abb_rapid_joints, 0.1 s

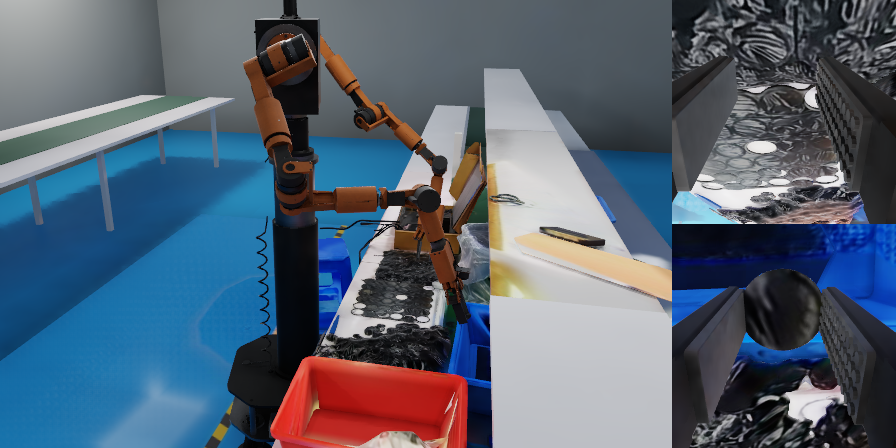R joints 115 -40 -111 -78 46 71 22, 449 -598 193, 35 -10 -93, -28 -96 0, 34. L joints -127 -108 128 -14 -50 54 -78, 451 41 77, -19 -46 -87, 92 -39 1, 37. Torso joints 192. Base. Camera 131 -1903 909, 0 94 -34, 100 0 0
T_ROB_R: MoveAbsJ [115.1,-39.9,-111.3,-78.0,45.6,71.0,21.7], vmax, fine, tool0;
T_ROB_R: g_MoveTo 34.3;
T_ROB_L: MoveAbsJ [-127.2,-108.1,128.5,-13.7,-50.0,54.1,-78.1], vmax, fine, tool0;
T_ROB_L: g_MoveTo 37.1;
Set_torso [191.9];
Set_base [0.0,0.0,0.0];

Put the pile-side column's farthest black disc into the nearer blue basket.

T_ROB_R: MoveAbsJ [115.2,-40.0,-111.3,-77.6,45.6,71.0,21.4], vmax, fine, tool0;
T_ROB_R: g_MoveTo 30.6;
T_ROB_L: g_MoveTo 38.1;
